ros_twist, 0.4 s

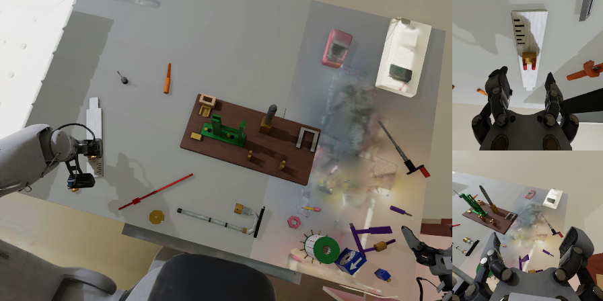R 353 -448 320, 89 37 -26, 38 -92 2, 121. L 333 493 69, 17 6 -98, -34 94 -1, 71. Camera 242 4 1031, 21 6 -98, 26 -97 0

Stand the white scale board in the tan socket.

right_twist: {linear: {x: 0.000, y: 0.000, z: 0.000}, angular: {x: 0.00, y: 0.00, z: 0.00}}
right_gripper: {position: 0.121}
left_twist: {linear: {x: 0.004, y: 0.008, z: -0.067}, angular: {x: 0.02, y: 0.01, z: 0.02}}
left_gripper: {position: 0.072}
